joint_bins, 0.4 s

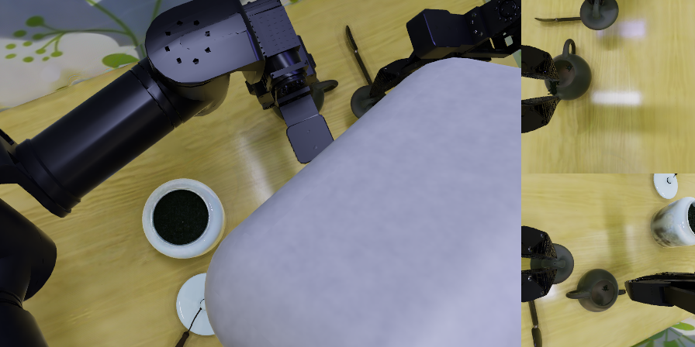R joints 29 -46 -6 -137 10 38 69, 269 -222 112, 13 51 -85, 97 -24 0, 9. L joints -63 15 -86 -94 -33 -16 -80, 336 -98 111, 1 -12 -99, 10 99 -12, 19. Camera 137 50 879, 14 -7 -99, -46 -89 0

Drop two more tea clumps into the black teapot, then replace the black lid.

128 128 128 128 128 128 128 0 132 107 121 170 121 118 150 40
